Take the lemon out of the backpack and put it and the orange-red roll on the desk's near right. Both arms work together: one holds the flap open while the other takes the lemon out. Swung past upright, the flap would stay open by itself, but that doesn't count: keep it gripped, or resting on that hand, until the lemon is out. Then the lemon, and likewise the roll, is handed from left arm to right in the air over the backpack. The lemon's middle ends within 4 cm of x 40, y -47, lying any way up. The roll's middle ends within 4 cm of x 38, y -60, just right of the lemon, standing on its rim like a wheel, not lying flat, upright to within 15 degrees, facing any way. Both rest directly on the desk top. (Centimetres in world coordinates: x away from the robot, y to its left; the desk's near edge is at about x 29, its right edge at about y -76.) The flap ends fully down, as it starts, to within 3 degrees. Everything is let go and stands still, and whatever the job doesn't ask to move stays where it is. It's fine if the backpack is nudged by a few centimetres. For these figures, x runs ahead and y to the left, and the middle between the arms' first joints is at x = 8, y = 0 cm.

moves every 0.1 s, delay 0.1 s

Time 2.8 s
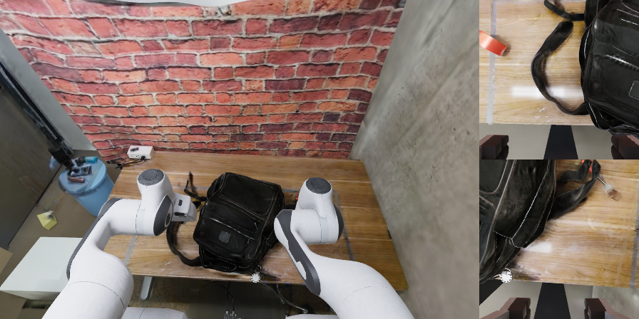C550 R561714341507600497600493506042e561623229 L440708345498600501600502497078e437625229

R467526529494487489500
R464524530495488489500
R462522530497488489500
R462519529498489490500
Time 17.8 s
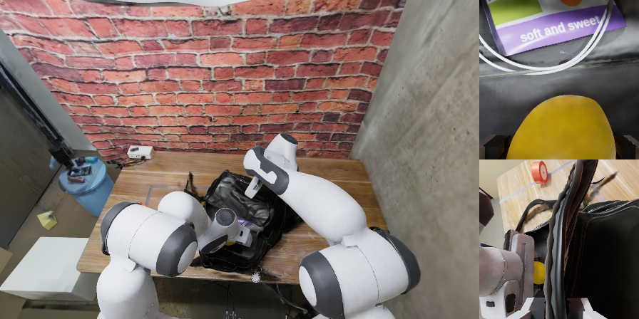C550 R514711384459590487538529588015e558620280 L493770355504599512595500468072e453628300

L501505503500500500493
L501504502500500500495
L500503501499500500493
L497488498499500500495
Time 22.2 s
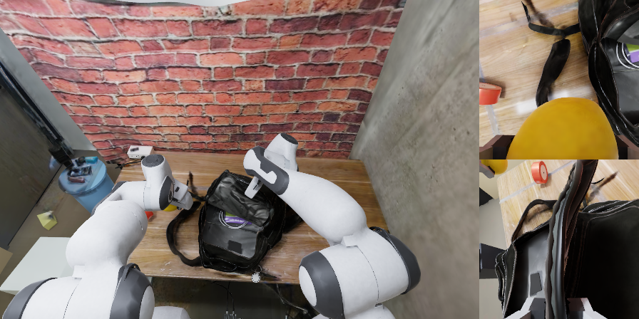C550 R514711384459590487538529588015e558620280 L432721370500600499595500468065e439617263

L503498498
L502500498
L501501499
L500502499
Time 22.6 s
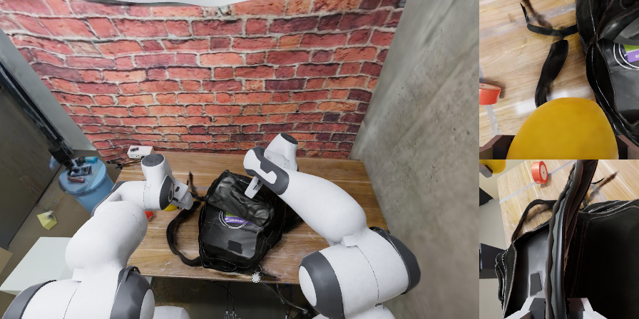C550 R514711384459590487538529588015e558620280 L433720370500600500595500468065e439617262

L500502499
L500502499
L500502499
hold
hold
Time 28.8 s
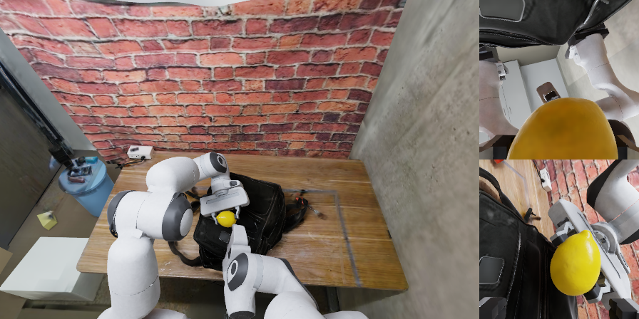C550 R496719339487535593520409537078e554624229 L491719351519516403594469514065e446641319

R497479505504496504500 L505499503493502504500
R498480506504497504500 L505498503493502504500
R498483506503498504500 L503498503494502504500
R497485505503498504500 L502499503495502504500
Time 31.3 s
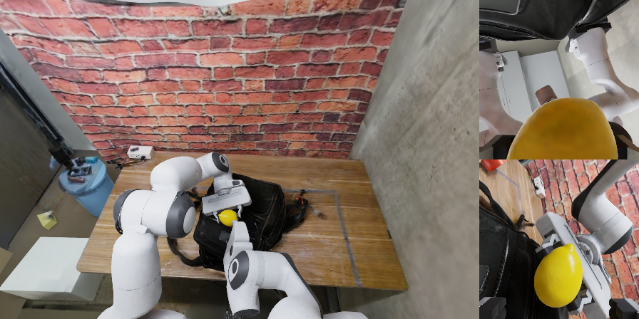C550 R495714341483531593521409534078e554625225 L493718353518510402595473515065e447644322

hold
hold
hold
hold
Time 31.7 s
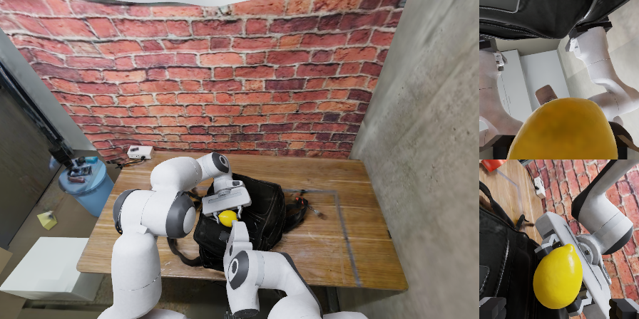C550 R495714341483531593521409535078e554625226 L493718352518509402595473515065e447644322

hold
R497504514
R495508525
R493511532
R491514533
R491512524
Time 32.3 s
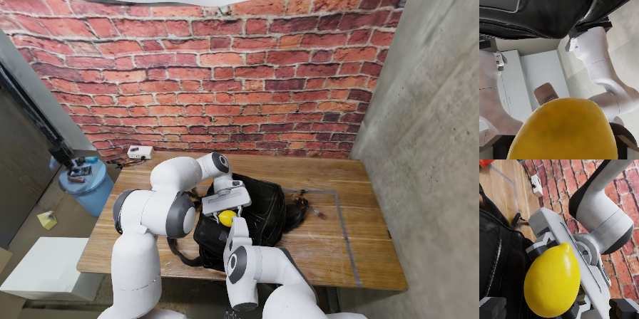C550 R495714347484530594521408533078e552623231 L493718352518509402595473515065e447644322

R491511519
R491509516
R493507514
R494506513
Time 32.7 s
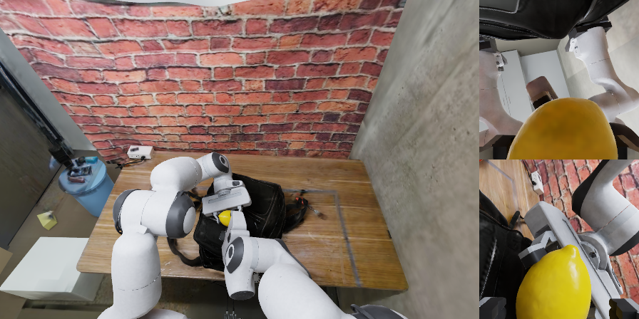C550 R493717353484532594522409534078e550620242 L493719352518509402595473515065e447644322

R495505511
R495505511
R495505510
R496504508
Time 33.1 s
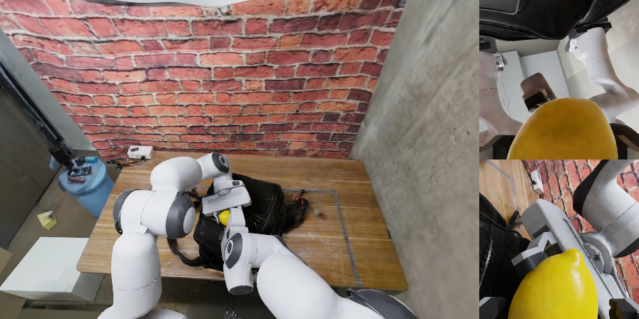C550 R492718356484532593522409535078e549619248 L493719352518510402595473515065e447644322

R497503506
R498502504
R498501502
R499501502
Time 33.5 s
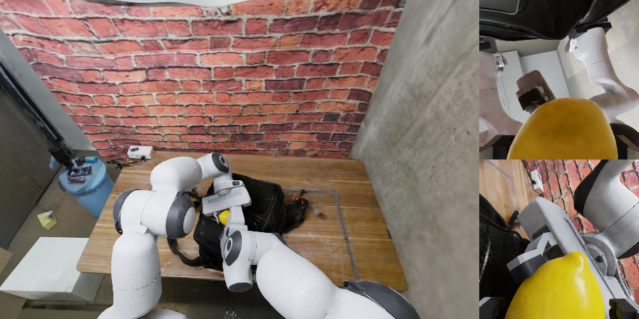C550 R492719358484532593522409535078e549619251 L493719352518510402595473515065e447644322

R499501502501498499495
R499501502501499499495
R499501501501499500493
R499500501501499500493
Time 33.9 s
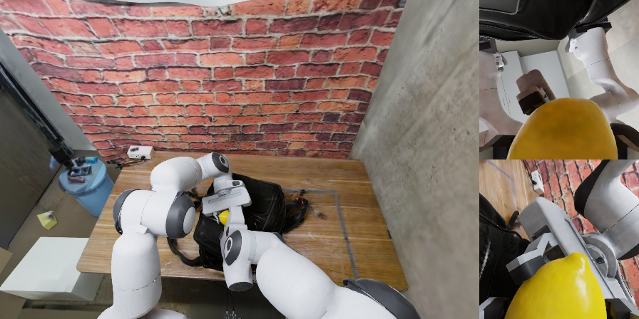C550 R492719358484532593522409535070e549619252 L493719352518510402595473515065e447644322

R499500500501499500495
R500499501501499500493
R500498501501500500495
R500498501501500500495
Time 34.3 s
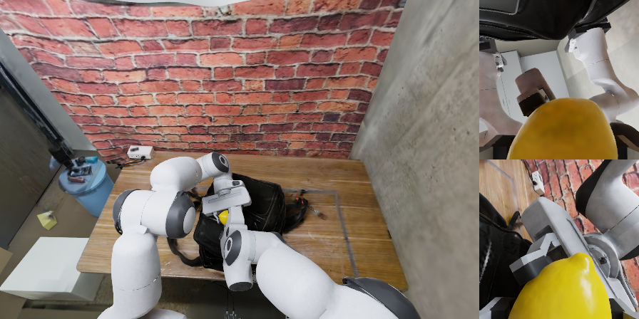C550 R492720358483532593522409535062e549619252 L493719352518510402595473515065e447644322

R500498501501500500493
R500498501501500500495
R500498501501500500495 L499500500500501500514
R500498500501500500506 L499500500500501500514
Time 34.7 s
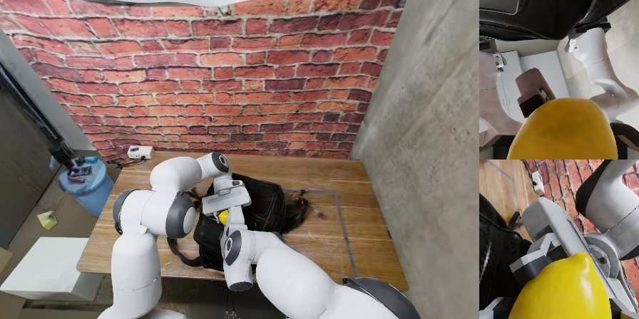C550 R492719358483532593522409535060e549619252 L493719352518510402595473515067e447644322

L497499514500501500509
R500501498 L494497529
R500502498 L491496543
R500502498 L489495552
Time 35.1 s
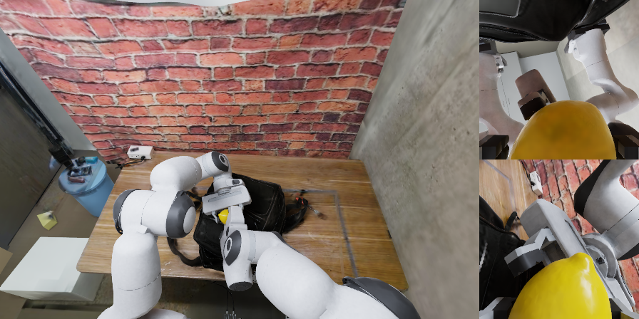C550 R491719359483531594522408534060e549619252 L493718355518511402595472515078e447645323

R516503498494504499500 L478499545501498504500
R531505499489509499500 L467503535504496508500
R536505499488511499500 L466504523504496508500
R544502499487513498500 L463502517505494509500
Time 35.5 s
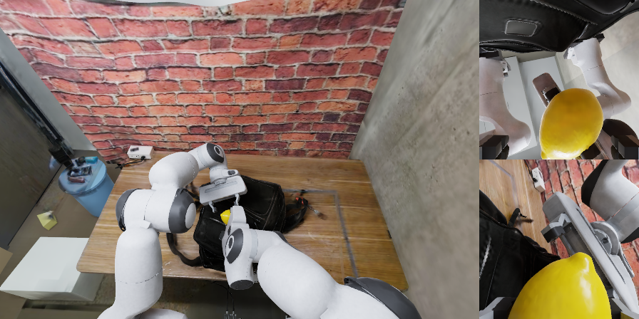C550 R495720359486535592523410538060e549619252 L488718365521514403595473517078e445649327

R548501496485514497500 L462501514507493510500
R542499495487513498500 L467500510507494510500
R544499494486513498500 L465499508508493511500
R546499494485514498500 L463499506509492512500
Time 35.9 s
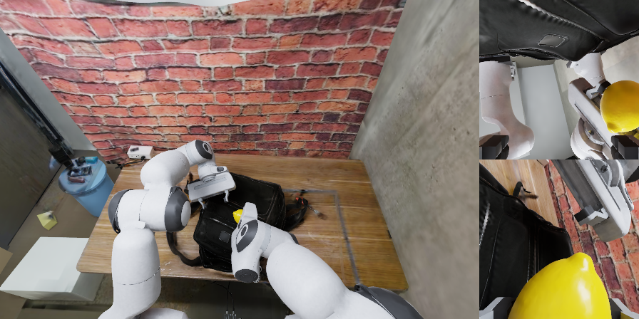C550 R507722360499548588527416546060e550619249 L478719370527521406595478522078e442648326

R541499494487512499500 L468500504508493511500
R543499494486512499500 L465500504508493511500
R544499494485513499500 L462500504509492512500
R538499493487511500500 L467501503507493511500
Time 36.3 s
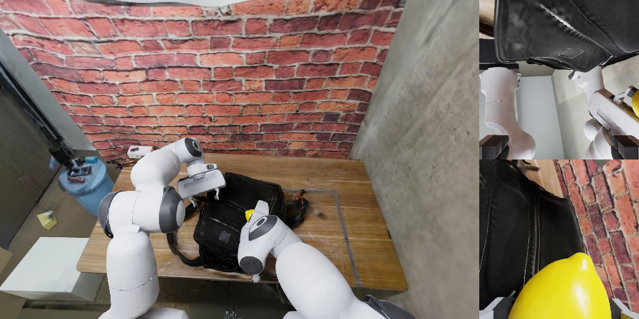C550 R520724360511559580533422553060e549620246 L468719372532531410595483528078e439644323

R540499494487511500500 L465500504508492511500
R542499493487511501500 L463501504508492511500
R536499493488509501500 L468501504507493510500
R538501492488509502500 L467500504507493510500
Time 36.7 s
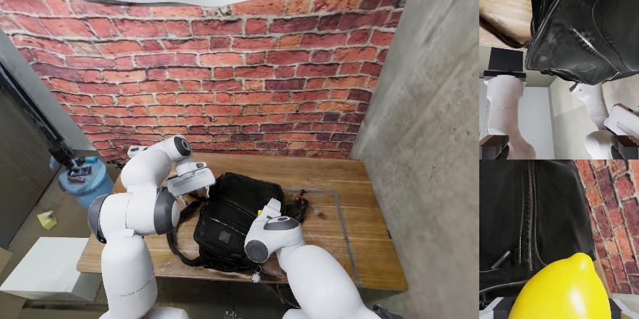C550 R533725360523570568540430559060e549620244 L458720374536541416593488534078e436640319

R538502491488509503500 L466501504508492511500
R537503491488509503500 L467501504507492511500
R539505491488510503500 L466500504507492511500
R539508490488510504500 L465500504507492511500
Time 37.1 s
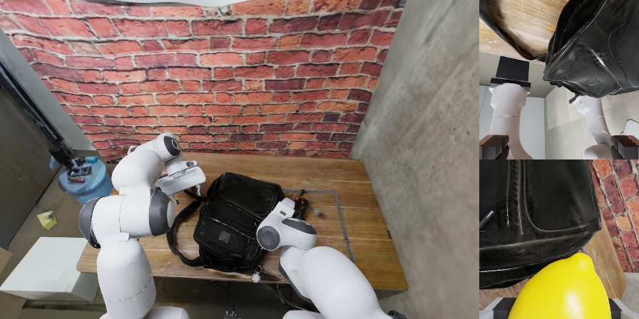C550 R546727358529578556548438562060e553619244 L448720376539550422591492540078e434638316

R539509490488510505500 L466500504507492511500
R539512490487509506500 L465501504507492511500
R538515490487509507500 L465501504507492511500
R537517491488509507500 L466501504507492511500
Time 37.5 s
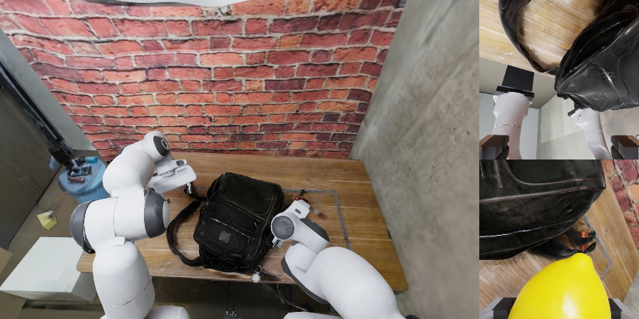C550 R560730356532585543557447563060e558619244 L438721378540559430588495546078e432635313

R536519490489508508500 L465500505507492511500
R536520490489508509500 L465500505507492511500
R535521491490507510500 L465500505507492511500
R536522490491507510500 L465500505507491511500
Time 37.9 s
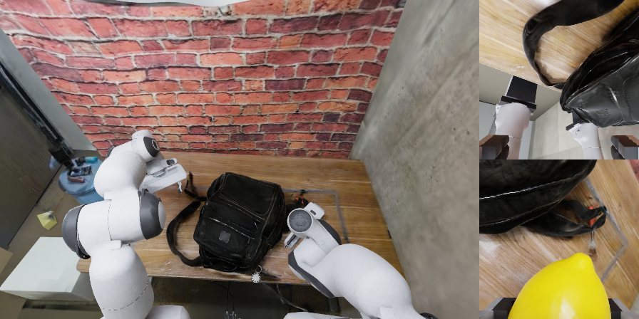C550 R573735352530590530566457562060e562618248 L428722380540567438585498553078e430634310

R535523490491507511500 L465500505507491511500
R534523491492506511500 L465500504507491511500
R535524492493506512500 L465501504507491511500
R535524494495506512500 L465501504507491510500
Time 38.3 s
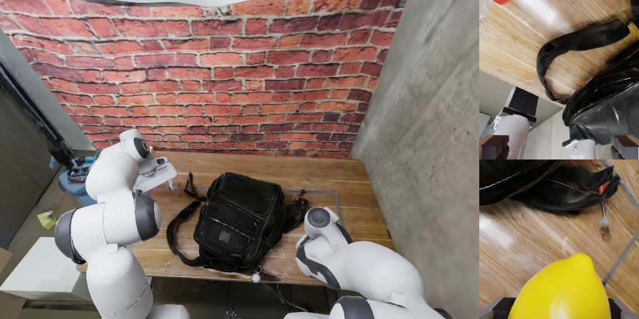C550 R585742347525595518574470560060e566618253 L418722382539575447580500559078e428632308

R535523496496506512500 L466501505506492510500
R535524498496506512500 L466503505506492510500
R536524499496506511500 L467504505506491511500
R536524500496506510500 L468506505506491511500
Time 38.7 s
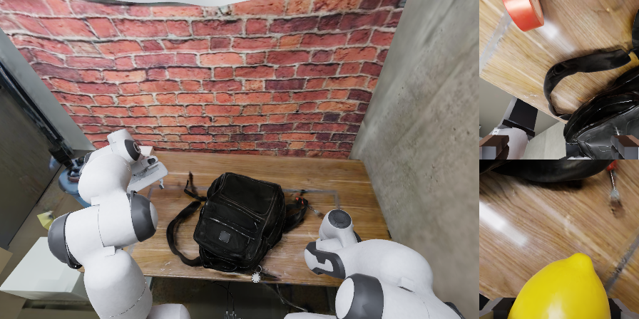C550 R596749342515598509581482555060e570618259 L408723384537582456576500565078e427631306

R537526500496505509500 L469510504507491511500
R537529501497505508500 L470514503507491511500
R536529501497504507500 L473515502506491510500
R534534502498503505500 L476520501506491510500
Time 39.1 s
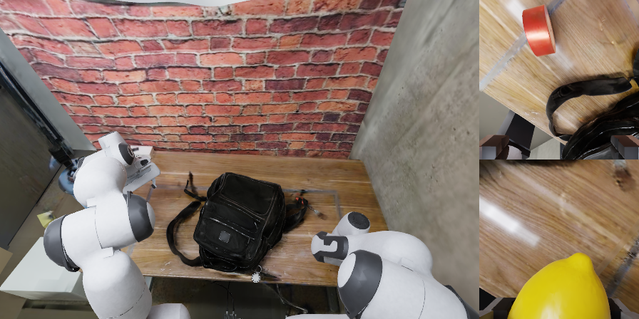C550 R606756339504600502586495550060e573619269 L400727387533588466570501571078e426630305

R533538503499502503500 L478525501506491509500
R530538504499502500500 L482526501505492509500
R527542504 L486528500505493508500
R525543504 L489528501504493507500
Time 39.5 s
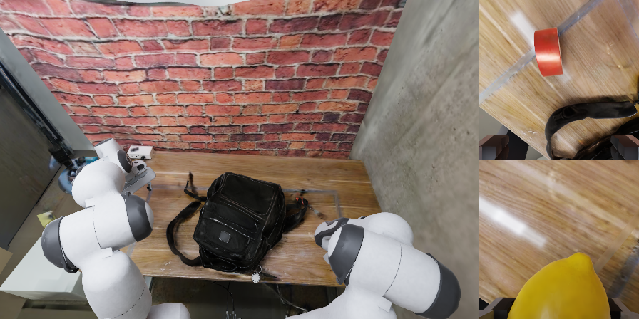C550 R613766337498600500588502547060e574623284 L394734387529592475565500576078e425630305

R523541503 L492527501503494506500
R521536503 L493524502502494505500
R518526503 L493523503502494504500
R514516505 L494521504502495504500
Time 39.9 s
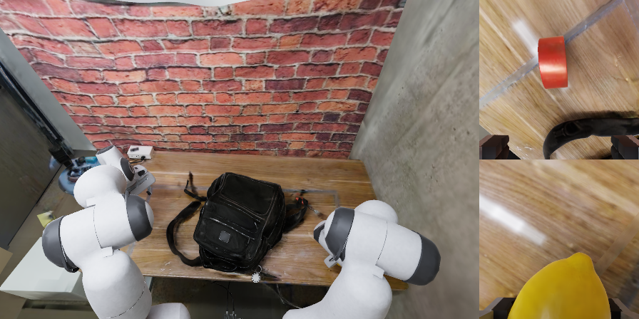C550 R617777336498600498588503547060e577629298 L392742386525595480562500578078e425631305

R511509505503500498500e503510514 L495519505502495503500
R509505506503500498500 L495516505502495503500
R509503505503500498500 L496514506502495502500
R507503505502500497500 L497513506502495502500
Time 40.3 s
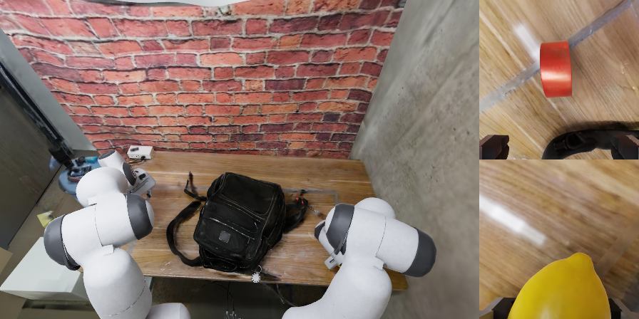C550 R618781336497600498588503547060e579632302 L390747386523596482561500579078e425632306

R506503505502500497500 L497512506502495502500
R506503504502500497500 L497513506502495502500
R507503504502500497500 L497511506501495501500
R508502504502500497500 L498508506501496501500
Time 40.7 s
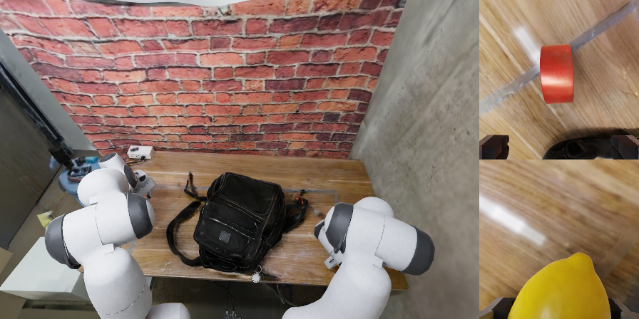C550 R618781337497600498588504547060e580632303 L390750386522596484560500580078e424632307

R508501504502500497500 L498505506500496501500
R508500503502500497500 L499504506500497501500
R508500503502500497500 L499503506500497500500
R508500503502500497500 L499503506500497500500
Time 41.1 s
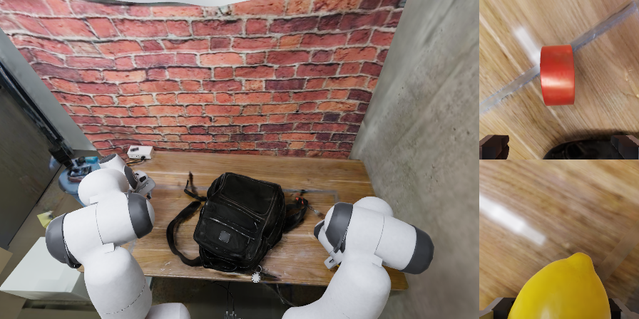C550 R618782337497600498588503547060e580633303 L390750386521596484559500581078e424632307

R507500503502500497500 L499503506
R504500502 L499502505
R502500501 L499501505
L499500504
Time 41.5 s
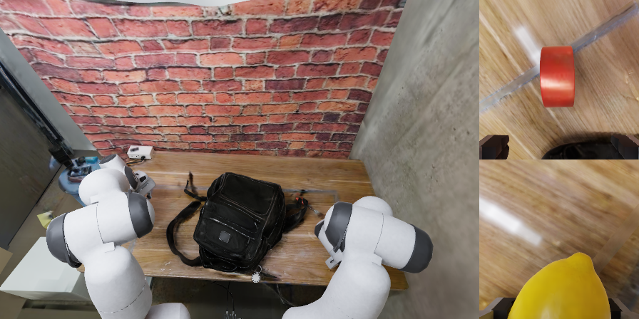C550 R620782337500600500588500547060e580633304 L390751387522596485557500582078e424633308

L499500503
hold
hold
hold
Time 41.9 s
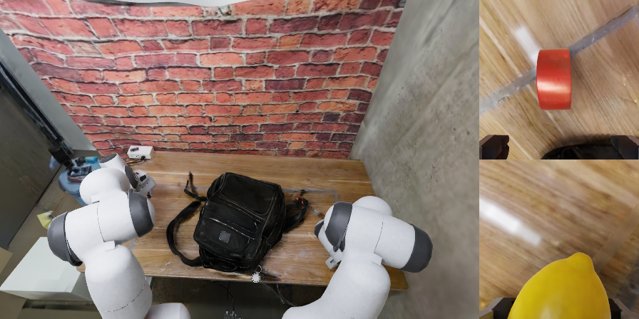C550 R620782338500600500588500547060e580633304 L389751388521597485557500582078e424633309

hold
hold
hold
L501499499
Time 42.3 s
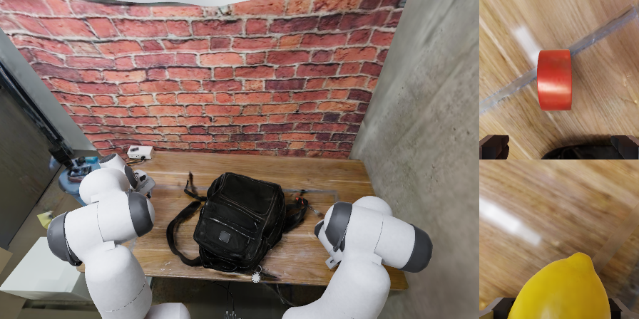C550 R620782338500600500588500547060e580633304 L389751388522596485557500582078e424634309

L501499499
L501499499
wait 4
R500500500500500500518 L489507505500500500495
R500499500500500500518 L478515511500499500495
R500499500500500500512 L471521515500498500494
L474534514
L481545511
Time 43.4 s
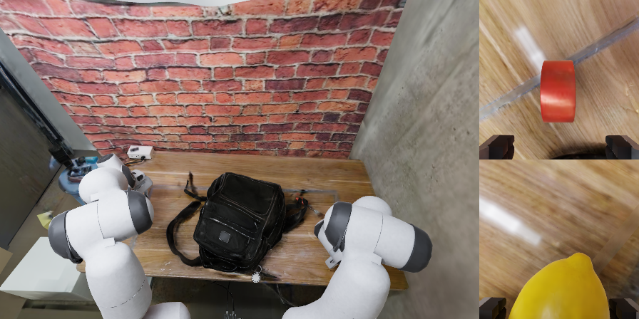C550 R620782338500600500588500547078e580633304 L385754390522597486555500584067e422636312

L489544509
R500485499 L496541507
R500470499 L500536505
R497457500 L501527504502502501500
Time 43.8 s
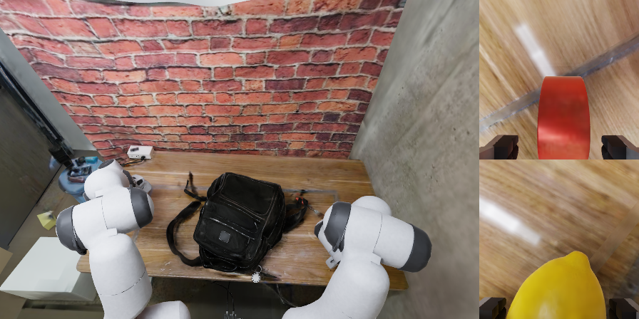C550 R621781338501600500588499547078e579632303 L382766390523596484554501584063e419643318

R491449499500500503500 L500520503503502502500
R481447497501498506500 L498513504503501502495
R473449496502496508500 L497508504503501501495
R464456496503494509500 L497505503503501501493
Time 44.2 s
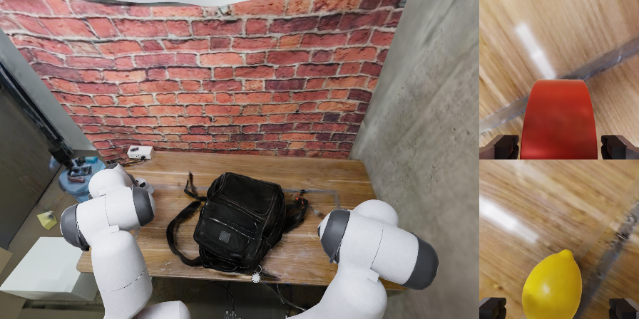C550 R622768340503600500587498549078e573626293 L383771390523596484554501584058e419645320

R459462496504492510500 L496504503503502501493
R456467497504491510500 L496504503503502501493
R455470498503490510500 L497504503502502501493
R460474498503491509500 L497489502502501501493
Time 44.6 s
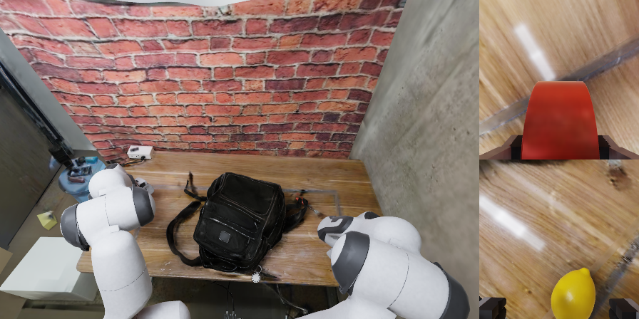C550 R612758342495600505583502556078e573620276 L383771391523596485554500584044e418645320

R465476498502492508500 L497473501501501501493
R469479497502492507500 L497458501501500501493
R478485495501494505500 L498460498500500501495
R479485495501493505500 L498454494499500500495
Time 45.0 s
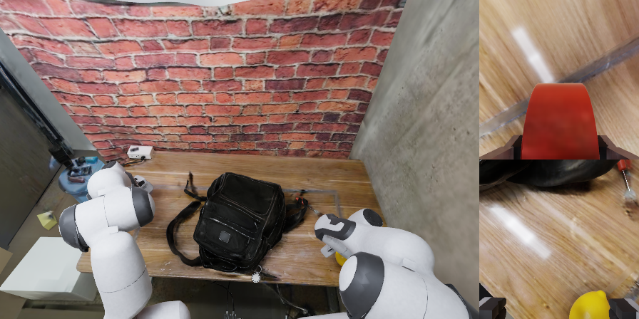C550 R602752344487599508579505562078e574619266 L382767393522597487555498584040e419644319

R478485495501492505500 L498451492497500500506
R475483497501491505500 L498447490497501501500
R480486496501493504500 L498457491497501502500
R479485497501493504500 L499456491496500502500
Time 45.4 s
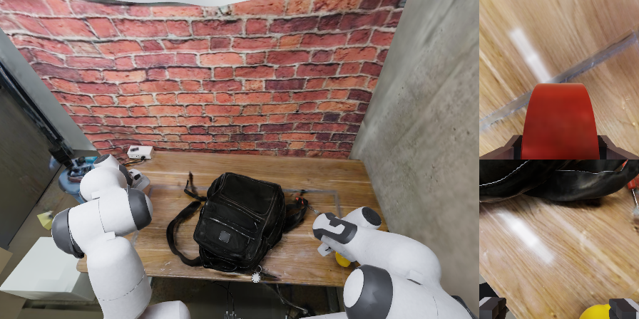C550 R597748345483598509575507566078e574618261 L381755394523597489555496583040e420639314

R478484496502492505500 L501454490496499502500
R475482497502492506500 L501449490496499502500
R480486496501493505500 L501459490496499502500
R479485496502493505500 L508459488495498500500
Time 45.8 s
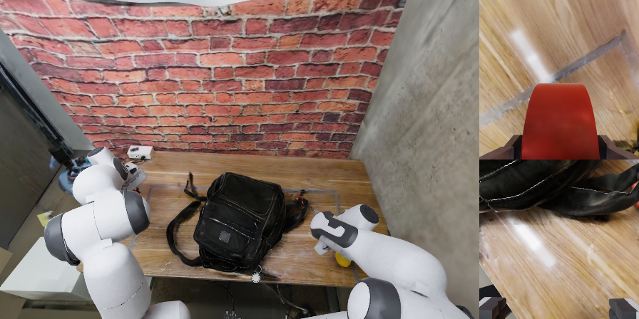C550 R591744346479597510570508571078e575618256 L381743394524596489556496583040e421634309

R477484497502493506500 L516459485494497499500
R474483498502492506500 L521457484494496498500
R471481498502492507500 L531462482494495496500
R470480499502492507500 L539469479494494494500
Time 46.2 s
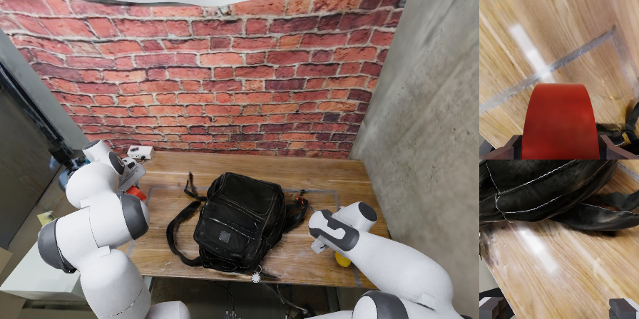C550 R585740347475596511565508575078e576619252 L384733392527595487554496584040e423631304

R472480498502492507500 L544477478494493493500
R473480498503492507500 L549486476494493492500
R473480499503491507500 L552491474495492491500
R474480499503491507500 L550494474495492492500
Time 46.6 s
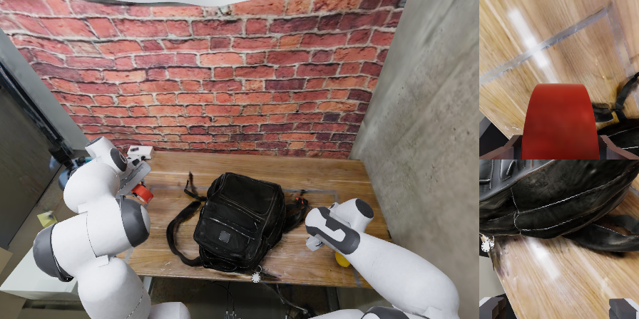C550 R577736349469594512559509580078e577619247 L395727389535593485550495586040e425627299

R473480499502491507500 L551494473495492491500
R473480500502491507500 L551493472494492491500
R474480500502492507500 L550493473494492491500
R474480501502492506500 L550492473495492491500
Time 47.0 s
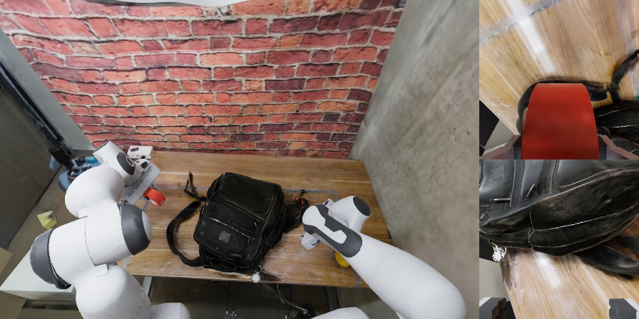C550 R569731350463592512553510585078e579620244 L409727385545588485544493589040e428625295

R474480501502491506500 L551492473495492491500
R475480501502491506500 L549493473495493492500
R474481501503491506500 L550493472494493492500
R473481501503491507500 L551493472494493491500
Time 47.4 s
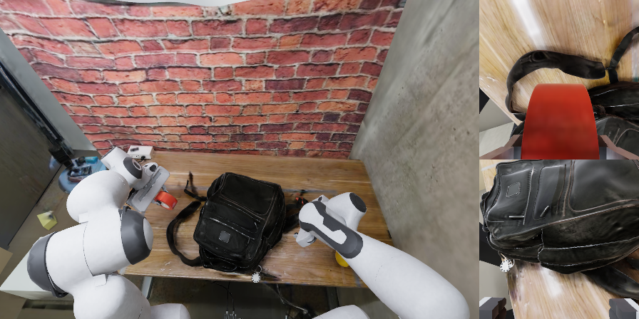C550 R562726351457589512546510588078e580621242 L423727380554583485538492592040e430623291

R474482500502491506500 L549493473495493491500
R474482500502491506500 L549493473495492491500
R473483500502491506500 L549493473494492491500
R474483500502491506500 L547494474495493492500
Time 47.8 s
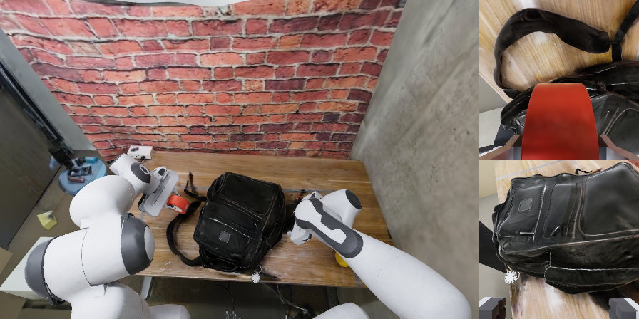C550 R553722352451587512538509592078e582622242 L437726376563576486532492594040e432621287

R473484500502491506500 L548495474495493492500
R472485500502491506500 L549495474495493492500
R473486499502491506500 L547495475495492493500
R472487499502491506500 L547496475495492493500
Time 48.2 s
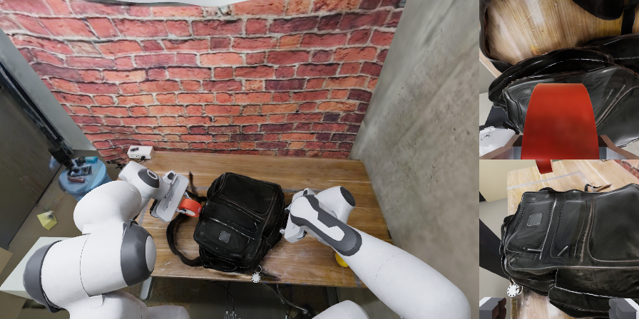C550 R545719353446583511531508595078e584622242 L451726371571569486526492596040e434620283

R472488499503491506500 L547496475495492493500
R473488499503491506500 L545496475495493493500
R473490499503491506500 L546497475495493493500
R472491499503491506500 L546497475495493493500
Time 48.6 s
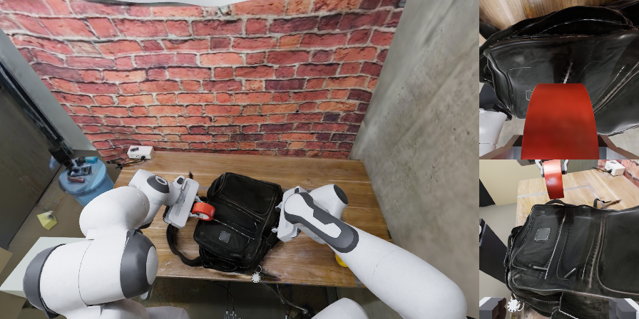C550 R536716353441580509523506597078e585622244 L464725367578561489519493598040e436619279

R474492500502492506500 L545497476495493493500
R474493501502492506500 L545497476495493493500
R474494502503492505500 L545496476495493493500
R476496503503492504500 L542496476495493493500
